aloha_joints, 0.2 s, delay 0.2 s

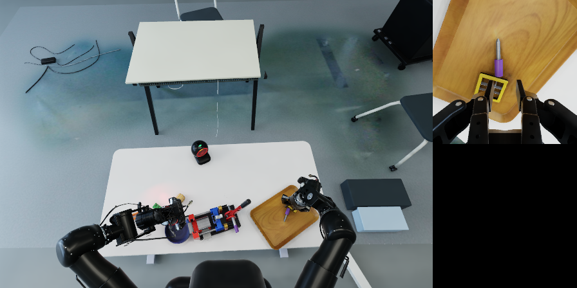R joints 88 -35 -47 58 -5 43 -22, 390 -358 91, 3 7 -100, 44 90 7, 34. L joints -106 46 36 -111 101 -24 -6, 352 151 191, 31 -35 -89, -94 -26 -22, 42. Camera 79 -10 1292, 49 1 -87, -1 -100 -2
[-1.851, 0.799, 0.621, -1.940, 1.766, -0.414, -0.112, 0.48, 1.534, -0.611, -0.827, 1.011, -0.086, 0.752, -0.382, 0.39]

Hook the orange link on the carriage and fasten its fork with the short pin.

[-1.844, 1.009, 0.777, -1.850, 2.094, -0.389, -0.311, 0.59, 1.405, -0.476, -0.833, 0.773, -0.014, 0.863, -0.425, 0.40]
